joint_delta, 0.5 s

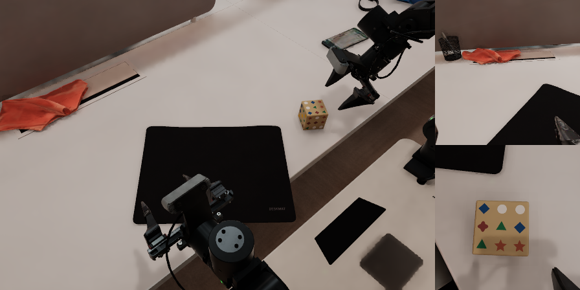R joints 2 70 45 -43 -30 -51, 253 -212 101, 29 51 -81, 85 -52 -3, 85. L joints 1 1 1 -2 -2 1, 246 303 165, 100 1 -6, 1 -100 -1, 87. Camera -59 442 704, 49 -41 -77, -64 -77 0

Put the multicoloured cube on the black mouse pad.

R581606422722553594502
